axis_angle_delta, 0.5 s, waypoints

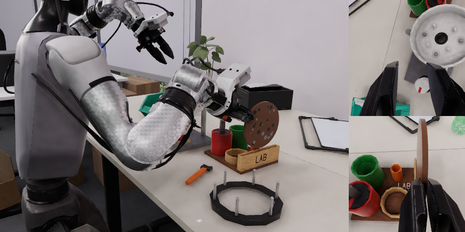R 352 -200 134, 87 1 -49, 1 -100 1, 5. L 307 89 242, 49 -41 -77, -87 -32 -38, 28. Camera -116 -660 327, 49 82 -29, 86 -51 0

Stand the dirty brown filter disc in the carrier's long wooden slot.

right position: 0.0 -0.2 -0.1; rotation: 0.11 -0.99 0.10 0.6; gripper: 0.0
left position: -0.1 0.0 0.0; rotation: 0.83 0.47 0.31 0.1; gripper: 2.9
